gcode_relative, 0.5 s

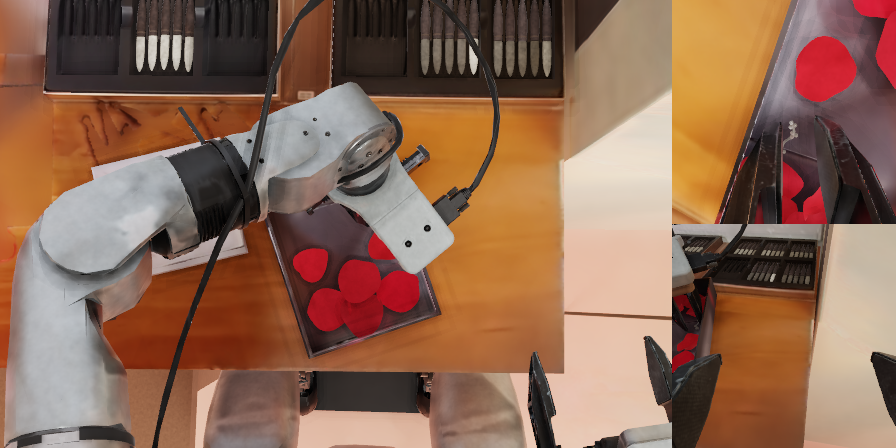R 118 -178 121, 94 15 -30, 15 -99 -2, 82. L 244 -10 20, -19 -14 -97, -64 76 2, 15. Camera 160 8 709, 10 3 -99, 2 -100 -2

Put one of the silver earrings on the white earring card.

T2 G91 G1 X0.1 Y0.6 Z-4.5 A-0.2 B0.1 C-0.1 S0.0
